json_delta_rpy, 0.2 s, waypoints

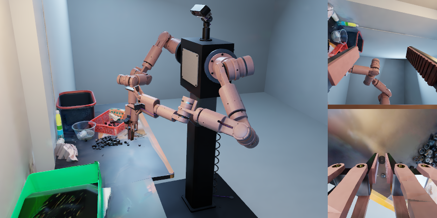R 417 -67 86, 9 6 -99, 54 -84 0, 12. L 472 175 414, 50 -86 8, 8 14 99, 80. Base. Camera 732 1532 852, -29 -89 -34, -95 31 0

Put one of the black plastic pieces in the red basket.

{"right": {"position": {"x": 5.9, "y": -29.8, "z": 33.6}, "rotation": {"roll": 0.4, "pitch": -0.7, "yaw": -1.6}, "grip": 0.08}, "left": {"grip": 1.00}}
